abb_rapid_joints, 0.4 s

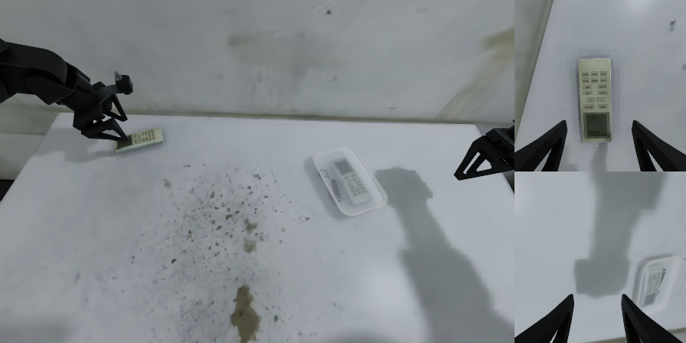R joints -77 75 103 -94 77 -7 -68, 445 -393 112, -14 31 -94, -30 89 34, 48. L joints 59 -52 -68 62 53 -62 -48, 589 350 75, 10 -29 -95, -95 -30 -1, 65. Torso joints 92. Base. Camera 220 27 500, 50 -1 -86, 0 -100 1
T_ROB_R: MoveAbsJ [-77.1,75.4,103.0,-94.0,76.7,-6.6,-67.6], vmax, fine, tool0;
T_ROB_R: g_MoveTo 47.5;
T_ROB_L: MoveAbsJ [59.1,-52.0,-67.7,62.4,52.7,-62.1,-47.7], vmax, fine, tool0;
T_ROB_L: g_MoveTo 64.6;
Set_torso [92.2];
Set_base [0.0,0.0,0.0];

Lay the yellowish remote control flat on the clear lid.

T_ROB_R: g_MoveTo 48.1;
T_ROB_L: MoveAbsJ [59.3,-52.0,-67.7,61.1,52.8,-62.5,-47.5], vmax, fine, tool0;
T_ROB_L: g_MoveTo 66.0;
